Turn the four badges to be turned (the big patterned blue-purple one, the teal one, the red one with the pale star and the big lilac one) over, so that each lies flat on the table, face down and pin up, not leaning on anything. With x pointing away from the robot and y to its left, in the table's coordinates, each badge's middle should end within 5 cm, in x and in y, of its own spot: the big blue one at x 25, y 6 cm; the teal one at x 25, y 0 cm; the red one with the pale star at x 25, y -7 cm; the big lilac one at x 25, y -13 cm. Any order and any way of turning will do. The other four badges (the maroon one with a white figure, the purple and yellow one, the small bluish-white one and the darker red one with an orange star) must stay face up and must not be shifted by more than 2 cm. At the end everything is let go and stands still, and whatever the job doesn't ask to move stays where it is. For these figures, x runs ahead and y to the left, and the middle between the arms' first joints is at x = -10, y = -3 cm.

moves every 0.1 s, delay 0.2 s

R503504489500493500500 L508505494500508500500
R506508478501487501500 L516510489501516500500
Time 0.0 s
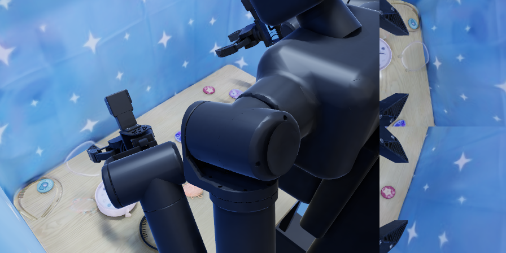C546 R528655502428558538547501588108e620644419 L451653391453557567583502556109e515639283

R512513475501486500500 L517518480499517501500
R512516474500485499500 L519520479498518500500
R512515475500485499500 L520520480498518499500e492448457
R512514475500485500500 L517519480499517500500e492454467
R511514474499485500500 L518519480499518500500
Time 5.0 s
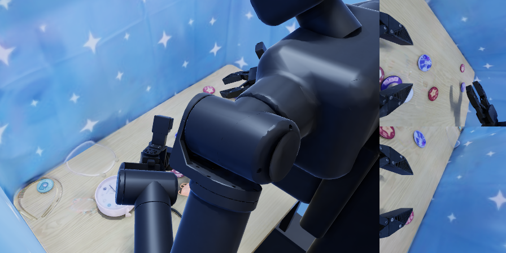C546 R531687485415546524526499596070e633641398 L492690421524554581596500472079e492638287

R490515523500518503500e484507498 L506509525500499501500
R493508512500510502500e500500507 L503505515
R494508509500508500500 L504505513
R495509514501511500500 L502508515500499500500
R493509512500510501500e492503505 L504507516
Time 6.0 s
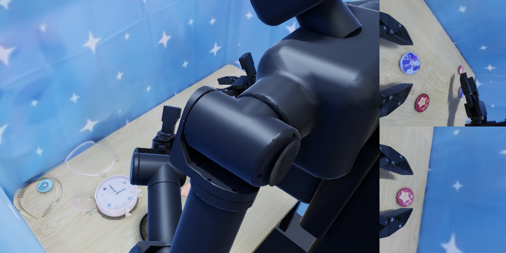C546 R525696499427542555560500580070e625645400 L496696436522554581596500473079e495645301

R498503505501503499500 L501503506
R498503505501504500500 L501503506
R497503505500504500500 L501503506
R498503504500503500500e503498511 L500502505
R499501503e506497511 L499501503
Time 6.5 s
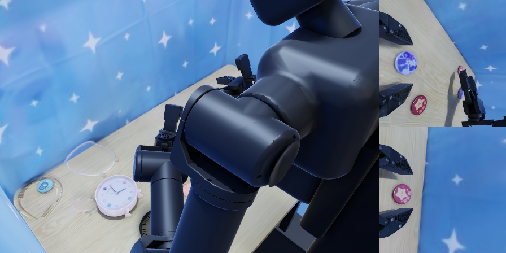C546 R524697502432541560566500575070e624645402 L497698438522554581597500474079e496646304

hold
hold
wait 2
R497508503 L501509508
R493516506 L502517514
R493515504499500500493 L502516510500499500494
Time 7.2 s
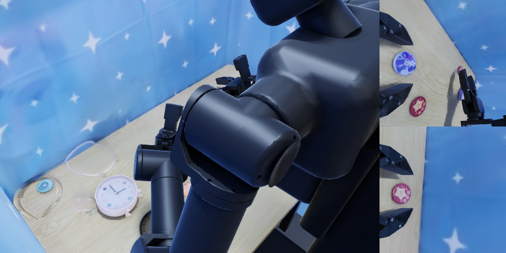C546 R523698504432540562567499574070e624645405 L497699440522554581597500474079e496646306

R495509501499500501493e499499511 L500510504500499500494
R498504500500500501473e504497511 L500505501499500500473
R500503500500500499476 L500502500499500500476
R500501500500500499482 L500500500500500500482
R500500500500500500493 L501500500500500500493
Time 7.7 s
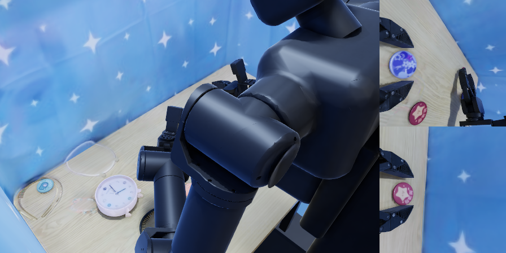C546 R521703505433541562568500574048e623645409 L497704443521555581597500475058e497647309

R500490500500500500494 L501490500500500500494
R500480500500500500494e512494505 L501481499500500500494
R497466488e518493500 L493466489501500500504
R493461474 L486459477
R494475479 L488473484
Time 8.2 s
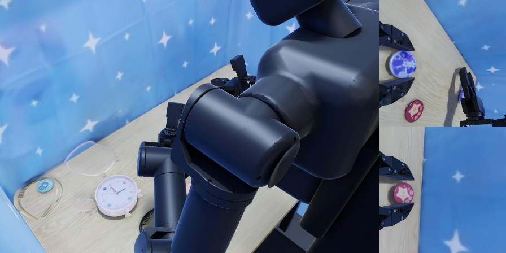C546 R521696504433541562568500573048e626644409 L497697441521555581597500475058e496647308

R499492492 L496490495e493496494
R502502499 L501500498e496498499
hold
hold
hold
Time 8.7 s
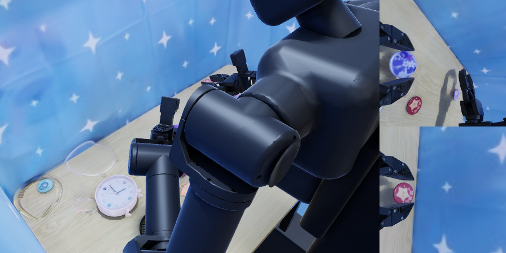C546 R519689498432540562567500574048e628643406 L494690437521554581597500475058e493645303

R501500500484510514490
R500500500468519529490
R501499501463523534504
R502499503464524534500e475508475
R503499505464524534490e476506480
R502501503463523533490
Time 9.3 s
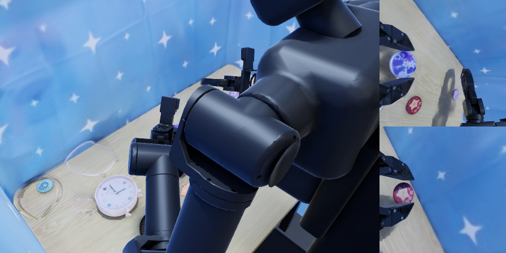C546 R519689497432541561569563535049e620646396 L494690437521554581597500475058e493645303

R498491491474513522504
R495482479486503511500e509497492
R494479474491499506490e518495495
R493485473488498506490 L500500500505513519500
R492488474485498508490 L500500500510526538500
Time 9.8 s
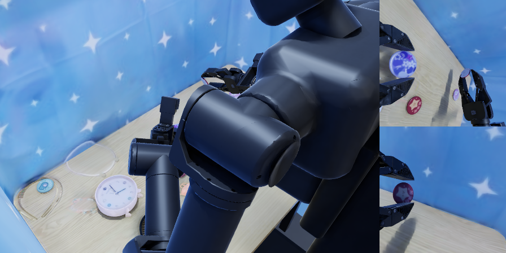C546 R518684491429542557545589490049e616647389 L494690437521554581597500475058e490643302

R494493475485499508504e512496500 L503503499510531545500
R494497475485499507500e516496502 L504503499510531545500
R493504472484498506490 L503502499511531544500
R492505473483499506490 L501503499511531545500
R493507473483500505504e509497501 L500503500511530545500
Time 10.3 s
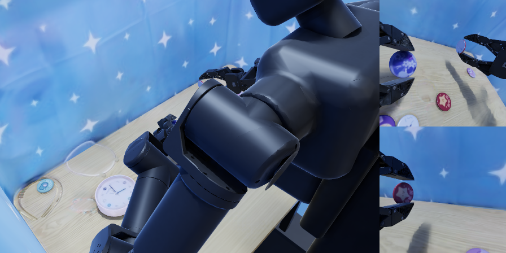C546 R514681478422546542533588466049e621645388 L494689437521554582545569443058e475635302

R493506474484500505500e513496506 L500501500511530544500
R493508472484498503490 L500501500511530544500
R493508472483499503490 L499501500511530544500
R492507474483500503504 L494502491506515533500
R492507473482501502500e508498506 L487502482502499522500
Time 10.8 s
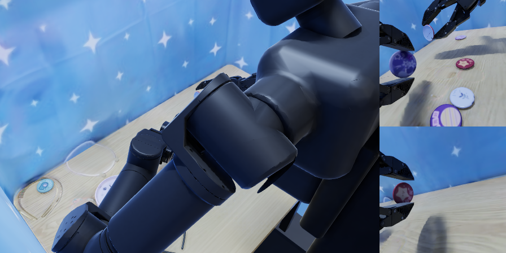C546 R510684464418550526527575440049e623644388 L494690437521554582449577462058e465627304

R492507474483501501490e511498510 L491503477500494517500
R493507471484499500490 L493503476499494516500
R492507472483500500504 L492503477498494515500
R492505474483501500500e500501504 L491504476497494516500
R491504474484501500490e503500509 L490503477496494516500
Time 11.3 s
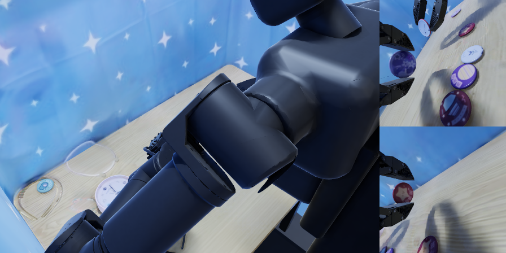C546 R507689450417555510526553419049e624644388 L486690427494557582428554457058e465625298

R492506474485500498490 L491504477494495515500
R491507473484501498490 L491504478493495515500
R490506475484502498504e495503506 L490505478493495515500
R491511476484502497500e497503513 L492509479492495513500
R493514479485501496490 L492512480491495513500
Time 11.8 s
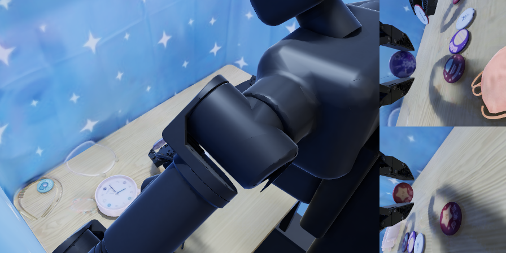C546 R503692437419558495524525406049e621645389 L478692416467559574421526444058e467626295

R494518480485501495490 L493515484490495513500
R493519482485502495504e490504512 L494520485488495512500
R495514490491501497500e500502518 L498516493493498506500
R499510499499500499490 L501510500
R500505501501500500519 L500505501500500501520
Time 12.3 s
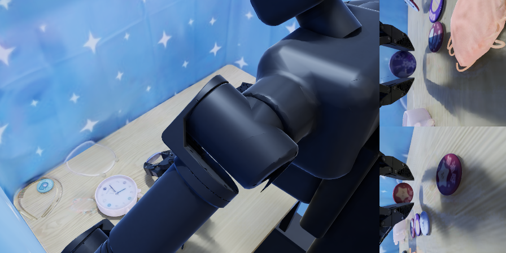C546 R501701428423561482523500403048e619647393 L474699408449562560424500435058e469629297

R500502499500500500520e507498514 L502502501500500500520
R499500499500500500516e508498516 L502501500500500500516
R500500501501499499506 L501501500500500500507
R499488500 L501490500
R500478500 L501479500
